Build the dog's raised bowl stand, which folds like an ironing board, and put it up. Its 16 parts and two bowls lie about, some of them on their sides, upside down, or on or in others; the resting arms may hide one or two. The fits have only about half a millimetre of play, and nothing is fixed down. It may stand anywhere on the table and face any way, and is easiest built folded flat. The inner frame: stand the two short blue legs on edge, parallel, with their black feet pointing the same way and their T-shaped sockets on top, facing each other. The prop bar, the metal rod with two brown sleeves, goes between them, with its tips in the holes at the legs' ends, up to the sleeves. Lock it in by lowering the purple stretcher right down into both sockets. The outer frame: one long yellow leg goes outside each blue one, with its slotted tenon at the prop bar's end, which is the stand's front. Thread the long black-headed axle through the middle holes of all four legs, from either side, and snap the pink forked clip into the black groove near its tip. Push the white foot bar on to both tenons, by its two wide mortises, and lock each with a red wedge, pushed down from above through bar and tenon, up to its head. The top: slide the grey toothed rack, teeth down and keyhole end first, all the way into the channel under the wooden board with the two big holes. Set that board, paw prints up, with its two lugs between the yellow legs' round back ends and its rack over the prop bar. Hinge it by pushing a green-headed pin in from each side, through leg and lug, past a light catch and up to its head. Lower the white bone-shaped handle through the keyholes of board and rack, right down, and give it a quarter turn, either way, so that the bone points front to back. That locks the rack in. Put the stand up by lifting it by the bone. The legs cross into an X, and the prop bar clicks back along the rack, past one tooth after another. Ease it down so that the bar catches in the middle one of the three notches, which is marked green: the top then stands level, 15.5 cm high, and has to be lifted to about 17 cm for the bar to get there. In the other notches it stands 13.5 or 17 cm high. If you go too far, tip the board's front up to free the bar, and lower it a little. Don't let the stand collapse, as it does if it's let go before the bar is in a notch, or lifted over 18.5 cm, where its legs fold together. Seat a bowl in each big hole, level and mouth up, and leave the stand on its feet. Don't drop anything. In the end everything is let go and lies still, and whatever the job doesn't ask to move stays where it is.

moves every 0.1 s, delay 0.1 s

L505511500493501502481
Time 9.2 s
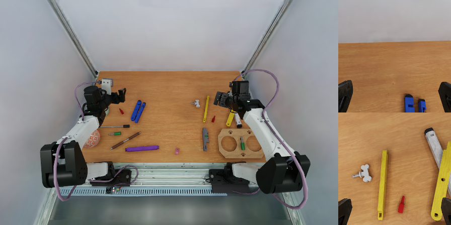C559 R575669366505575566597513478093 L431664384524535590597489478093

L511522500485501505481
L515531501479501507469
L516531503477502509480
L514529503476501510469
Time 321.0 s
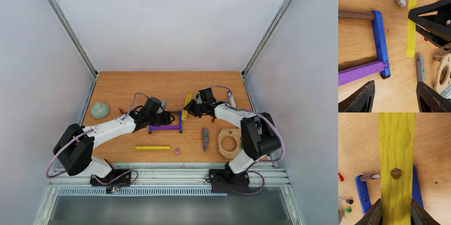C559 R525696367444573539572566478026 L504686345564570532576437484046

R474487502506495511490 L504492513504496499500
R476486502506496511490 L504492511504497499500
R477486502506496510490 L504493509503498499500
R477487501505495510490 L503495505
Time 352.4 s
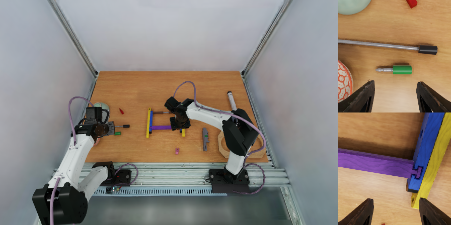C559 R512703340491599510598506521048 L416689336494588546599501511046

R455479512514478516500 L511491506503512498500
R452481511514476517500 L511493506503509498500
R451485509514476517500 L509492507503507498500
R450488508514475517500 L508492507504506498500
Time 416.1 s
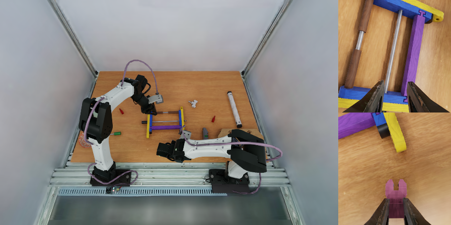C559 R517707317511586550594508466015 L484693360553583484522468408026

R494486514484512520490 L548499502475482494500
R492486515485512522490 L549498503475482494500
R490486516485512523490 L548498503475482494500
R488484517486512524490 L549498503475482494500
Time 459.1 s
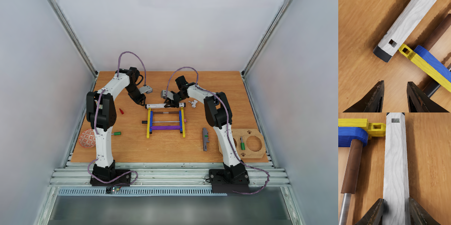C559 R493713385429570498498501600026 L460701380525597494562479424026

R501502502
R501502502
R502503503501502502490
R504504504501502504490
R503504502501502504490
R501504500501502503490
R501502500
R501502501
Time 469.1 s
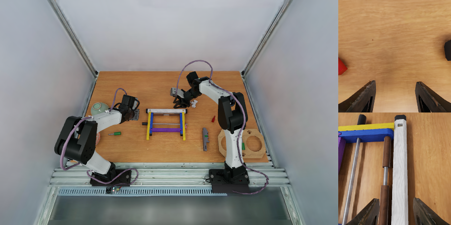C559 R508696375431572493500510600036 L444708368496583555599508494044

R495464509510499505500 L479492509524471502500
R497472506508499504500 L479491509524471502500
R499486502504500502500 L478491508524471502500
L477491507524470502500
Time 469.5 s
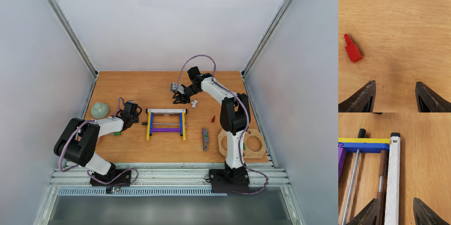C559 R506686377428569499499500600036 L440709366483575564599510514044

R500508501 L477493506523471503500
R500509501 L479495504520474503500
R500509501 L480499502517476503500
R500509501 L480500500515478503500
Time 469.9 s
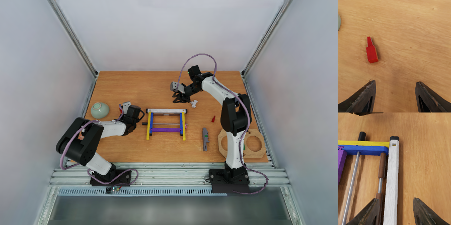C559 R506685377427568500499499600036 L436708366467563570592505538044

R500509501 L481500500514479504500
R500509501 L482501498514480504500
R501509501 L483501498512482504500
R501509500 L486501498509486504500
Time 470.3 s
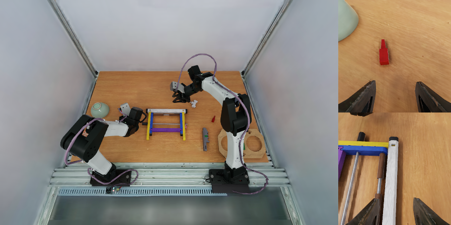C559 R506685378427568500499498600036 L433708366457556571586501551044

R501509499 L488500499507490504500
R501508499 L491500500505493504500
R501505499 L492501500504494504500
R501503499 L493502500503495504500
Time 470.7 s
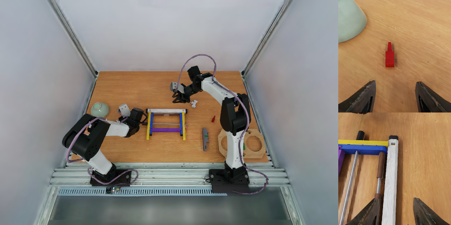C559 R506686378427568500499499600036 L432707366454554571584499555044

R501502499 L493502499502495505500
R501502499 L494502499502496504500
L495500499502497503500
L497498500502498502500
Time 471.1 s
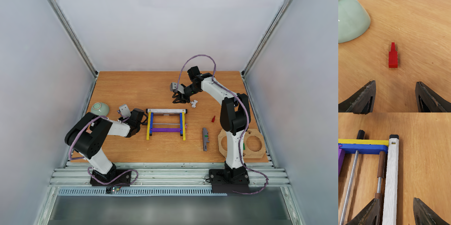C559 R506687377427569499499500600036 L431708366451552570582500557044

L498499500
hold
hold
hold
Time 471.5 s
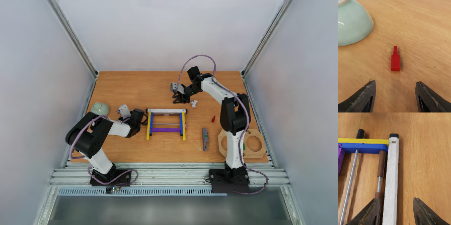C559 R506687378428569499499500600036 L430707366449549570581500559044

hold
L494507508
L489512515498500500500
L488513517
L488511520
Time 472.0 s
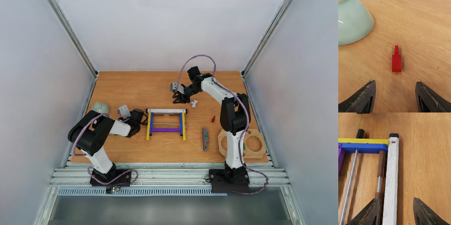C559 R506687378428569499499500600036 L427712366446550568580503561044

L494504523501503498500
L498501525502504497500
L500500523502504497500
L501498522503504497500
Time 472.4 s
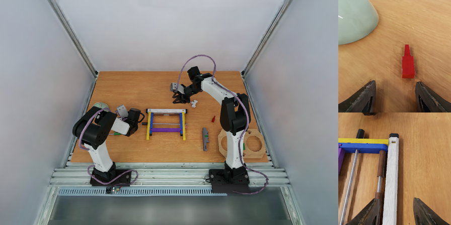C559 R506687378428569499499500600036 L423715369446551567579504561044

L502498521503504497500
L501498521502503498500
L500499521502503498500
L500500519501503498500
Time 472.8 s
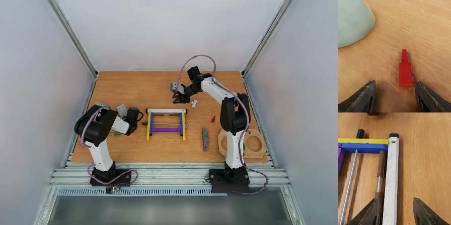C559 R506687378428569499499500600036 L423715372447550568580503561044

L500500515500503498500
L501500512500503498500
L502500511499504498500
L503500510499504498500
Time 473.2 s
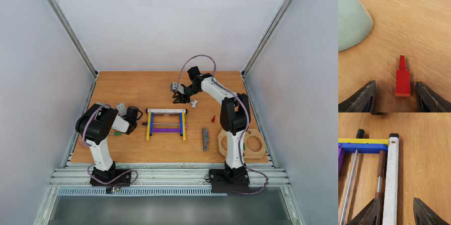C559 R506687378428569499499500600036 L422715374447549569579501561044

L503500509499503498500
L503500509499503499500
L503500508499503499500
L502500505
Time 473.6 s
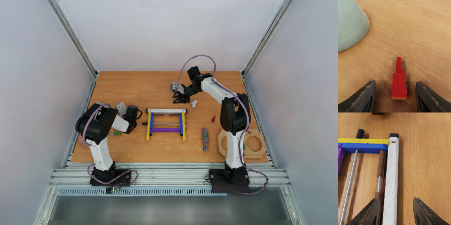C559 R506687378428569499499500600036 L422715375448550569580501559044

L501500502
hold
hold
hold
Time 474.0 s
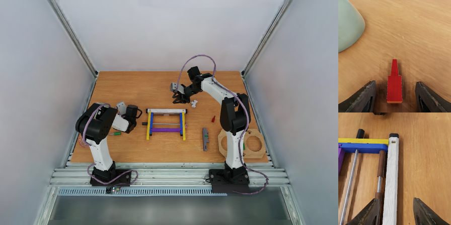C559 R506687378428569499499500600036 L423715376449551570581501558044

L500500500500500500460
L500500500500500500460
L500500499500499500473
L499500499500499500488
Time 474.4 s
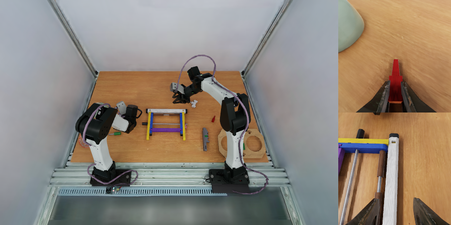C559 R506687378428569499499500600036 L423715376450551570582501558013

L499500499500499500488
L500500499500499500488
R491504497507500498500 L500489499
R481509495515500496500 L500477499
R474510495522501494500 L507468499499498496490
R466498499530501495500 L515460501499497492490
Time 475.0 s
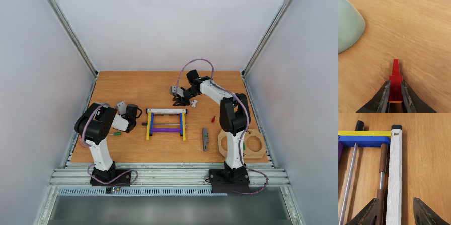C559 R505697373432574499498500600036 L422714375449553568581504558013

R463485509536502497500 L520463504498493486490
R466481516539504498500 L522474501494491481490
R468484519538505498500 L519488494489489478490
R468487518538505498500 L516495488487488477490
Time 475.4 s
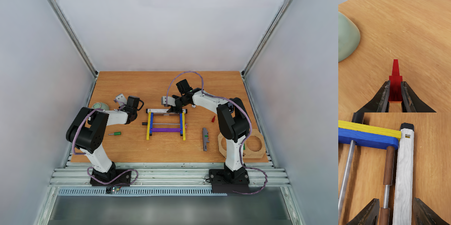C559 R496700369438577514495478597036 L428703380452559565578494562013

R468487517537505498500 L516495486487487476490
R467484516538505498500 L518493487487487476490
R467480517538505499500 L520492488488487475490
R467479517539505499500 L520494489487487475490
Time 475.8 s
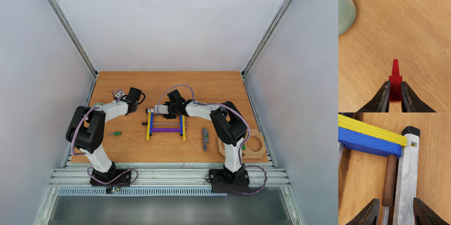C559 R487707367445575536492452587036 L435700379463577552568484572013

R476477518531504501500 L518498488486486476490
R485478519523504502500 L518502488485486476490
R493480519515504503500 L518503487484486476490
R497484516511503503500 L520501487485487476490
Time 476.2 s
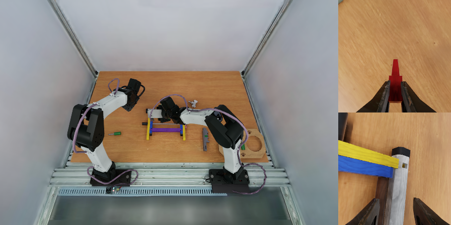C559 R481704369446567550492436577036 L440697379477589539554479581013

R497488513509502502500 L520499489485487475490
R497489511508501502500 L522497490485487475490
R497491508506500502500 L523497491485487475490
R497493506504500502500 L523497490485487475490
